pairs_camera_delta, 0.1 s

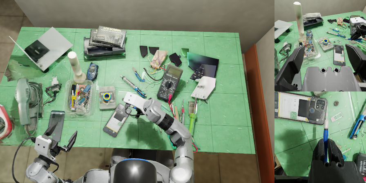R 5 85 1033, -37 14 92, 40 -87 29, 9. L -273 143 809, 37 -75 55, 93 33 -18, 84. Camera 1091, 1 -31 -95

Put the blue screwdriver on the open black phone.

R: position x=-53 y=+13 z=+1 rotation rx=-0.5 ry=-2.4 rz=-10.0 grip=-6 | L: position x=+0 y=+0 z=+0
